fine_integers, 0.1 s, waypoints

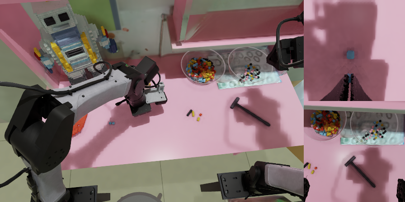R 281 -350 308, 48 1 -88, 2 -100 0, 94. L 290 34 31, 2 -13 -99, -98 -21 1, 6. Camera 2 24 704, 43 -4 -90, -9 -100 0
28061,-35021,30773,-30358,-320,-7760,9400,29010,3409,3102,23747,-19101,1550,563

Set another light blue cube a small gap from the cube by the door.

28058,-35015,30780,-30354,-319,-7764,9400,28948,3482,2565,23733,-19191,1532,172
